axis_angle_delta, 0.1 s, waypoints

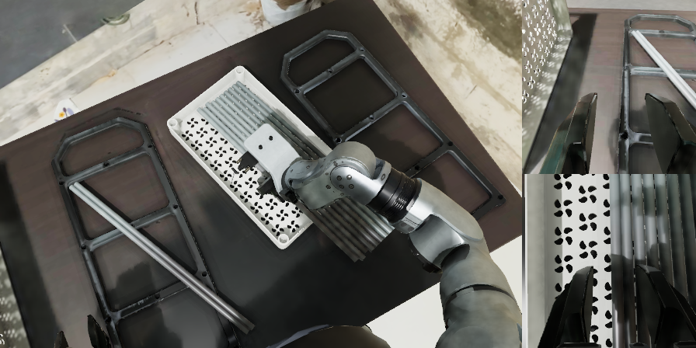R 337 -113 51, 50 13 -86, 26 -97 0, 29. L 240 228 118, 92 3 -39, 4 -100 0, 36. Camera 126 14 729, 31 -16 -94, -46 -89 0

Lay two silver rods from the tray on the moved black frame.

right position: -0.9 0.4 -0.9; rotation: -0.04 0.96 -0.27 1.2; gripper: 3.0
left position: 0.0 0.0 0.0; rotation: -0.52 0.78 -0.34 0.4; gripper: 3.6
